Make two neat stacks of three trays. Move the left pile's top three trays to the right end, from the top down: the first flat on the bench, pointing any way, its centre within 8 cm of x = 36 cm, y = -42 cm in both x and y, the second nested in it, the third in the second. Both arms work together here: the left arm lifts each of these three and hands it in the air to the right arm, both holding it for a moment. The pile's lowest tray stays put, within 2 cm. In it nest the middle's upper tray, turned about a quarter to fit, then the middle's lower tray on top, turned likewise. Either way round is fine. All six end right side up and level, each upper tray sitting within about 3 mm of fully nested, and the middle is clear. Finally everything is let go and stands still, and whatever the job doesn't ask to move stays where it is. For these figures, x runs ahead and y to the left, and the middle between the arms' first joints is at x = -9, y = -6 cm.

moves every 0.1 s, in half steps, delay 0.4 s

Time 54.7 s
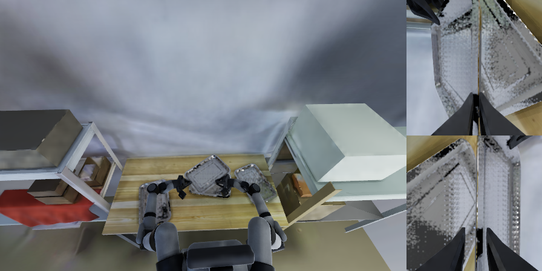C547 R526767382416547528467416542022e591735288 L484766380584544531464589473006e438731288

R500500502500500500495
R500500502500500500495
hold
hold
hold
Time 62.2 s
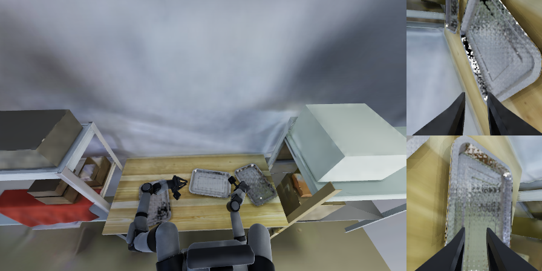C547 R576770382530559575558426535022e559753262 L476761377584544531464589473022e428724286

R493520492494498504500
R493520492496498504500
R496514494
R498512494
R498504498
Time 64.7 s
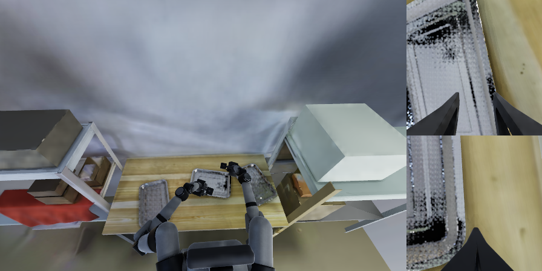C547 R548782416457583536516467593000e574735303 L513775368547587512468529410035e436729286

R496498502 L535508490481492509500
R496496502 L545506485479492509500
R496496504 L533498490488498503500e520482531
L522498495490498503500e512476531
L518500497490494503500
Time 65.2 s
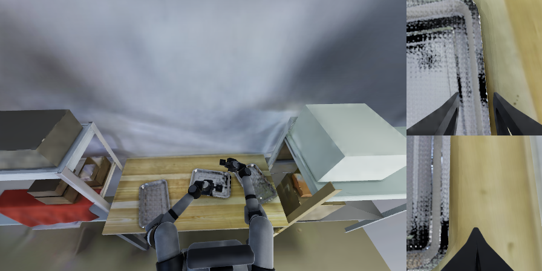C547 R547779419455582536514467593000e572729310 L521778366538593500478509403035e445729295

L522504493490494503500
L529500488490498501500
L525500490490498501500e517482523
L521500491490498503500e514478525
L522498495492498503500
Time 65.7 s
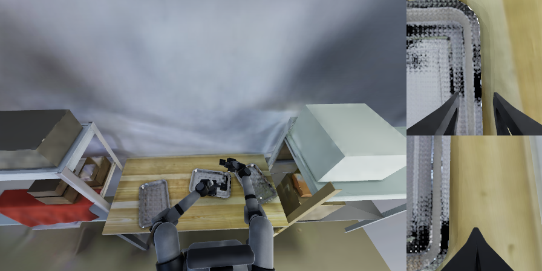C547 R546779419455582536514467593000e572729310 L527779365534594494483500402035e451726301

L520496497494500500500
L514498493
L507500490e500492506
L507500490e500492506
L506498494
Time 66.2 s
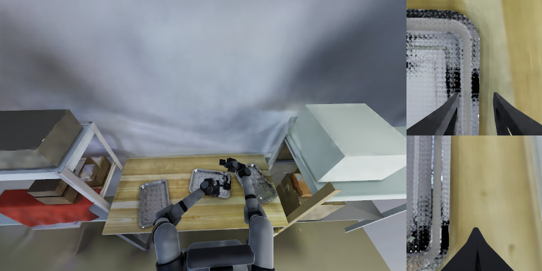C547 R546779419455582536514467593000e572729310 L530780364532594489486494401035e454724305

L504500496
L504500496
L502500496
L502500496
hold
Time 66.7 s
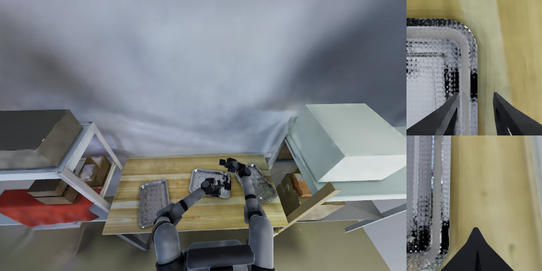C547 R546779419455582536514467593000e572729310 L531779363532594487485492401035e455723306

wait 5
R500522500 L502526504
R498542500 L503548508500498500500
R498540500 L503546508
R498524498 L508530505
R500510498 L503520512
R498506494 L503514514
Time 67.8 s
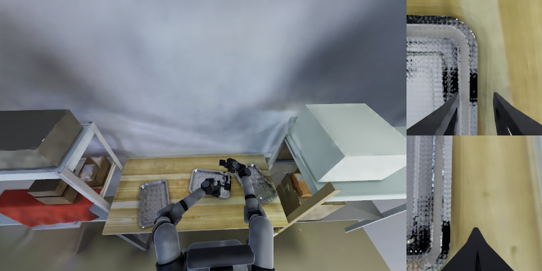C547 R546783419454582535514468594000e572729310 L531784364531594487485491402035e456723306

R499508488 L501514512
R501512482 L501508508502498498492
R503512478 L498508502502498500493
R503512480 L498506502
R501514486 L502500506
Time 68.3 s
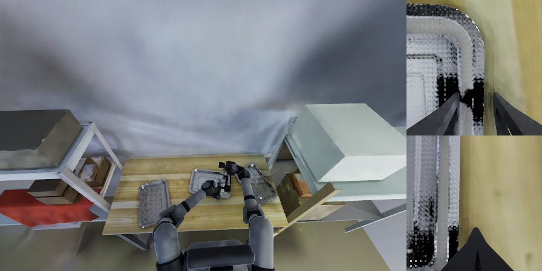C547 R545787417454581536514467593000e571730309 L532790365532594486485491402033e458725305

R501518486 L499498510
R501514488 L497500508
R499518486 L497498510
R497522484 L497496512
R497522484 L497496512
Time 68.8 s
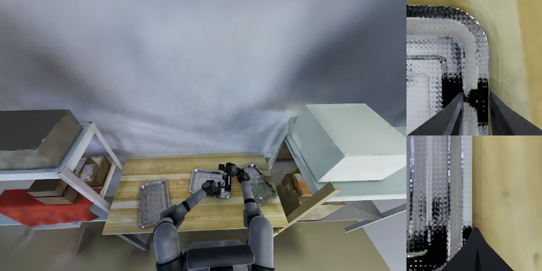C547 R545788415454581537515466593000e571733306 L533790365532594487485491401027e459725306

R497520486 L497496510e497490508
R499518486 L497496508
R499518486496498498500 L497496510
R499518486494498498500 L497496510
R499518486494498498500 L497496510
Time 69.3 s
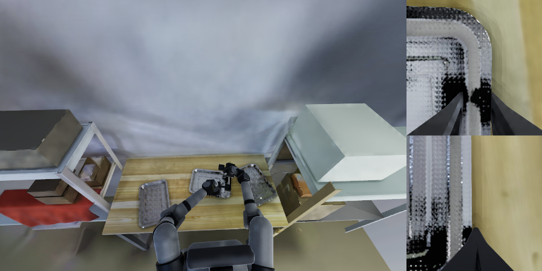C547 R545788415454580538515465592000e571734306 L533790366532594486486490402027e460725306

R499518488 L499496508
R499518488 L501496508
R499520484 L501490510
R499524482 L501484514
R499522484 L501484512
R499522484 L501482510
R499522484 L503480510
